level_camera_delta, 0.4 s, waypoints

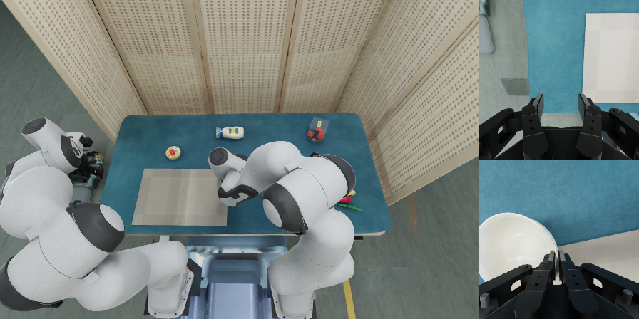R -65 1068 504, 5 98 20, -26 20 -94, 4. L -596 896 440, 0 100 0, 100 0 -1, 45. Camera 1166, -1 87 50, 100 1 0

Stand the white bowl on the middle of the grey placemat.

R358502443500500500496 L500500500500500500499
